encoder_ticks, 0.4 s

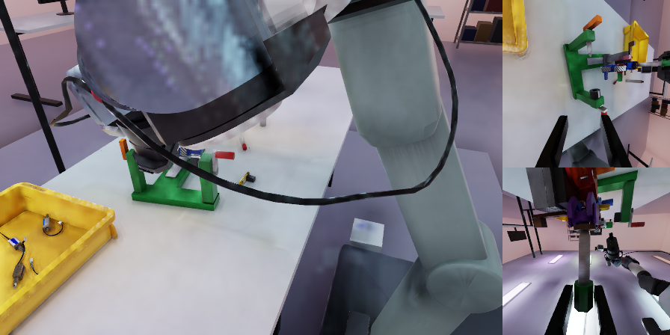R joints -73 -61 94 -59 155 75 -45, 401 -132 243, 9 100 -4, -99 9 5, 26. L joints -4 89 -10 -128 93 36 56, 285 215 208, 25 -56 -79, 1 -81 58, 43. Camera -87 676 538, 33 -77 -54, -92 -39 -1
1219,1355,3117,1379,3813,2904,1532,26,2000,3065,1939,587,3108,2458,2681,43

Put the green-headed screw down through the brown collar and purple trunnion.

1192,1314,3127,1296,3831,2824,1525,0,2000,3065,1939,587,3108,2458,2681,44
